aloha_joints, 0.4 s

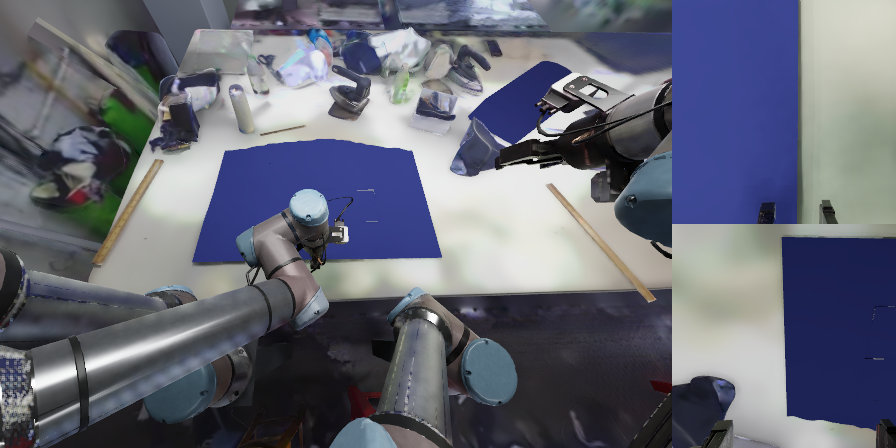R joints 45 -127 111 -94 -71 -41, 368 -367 420, 45 1 -89, 1 100 1, 87. L joints 31 -90 135 -135 -90 -148, 311 49 62, 0 1 -100, -100 1 0, 30. Camera 77 13 769, 44 -4 -90, -4 -100 2
[0.548, -1.563, 2.349, -2.362, -1.576, -2.575, 0.34, 0.777, -2.211, 1.944, -1.637, -1.239, -0.723, 1.00]

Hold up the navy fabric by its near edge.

[0.549, -1.543, 2.356, -2.387, -1.576, -2.573, 0.34, 0.777, -2.211, 1.945, -1.637, -1.239, -0.723, 1.00]
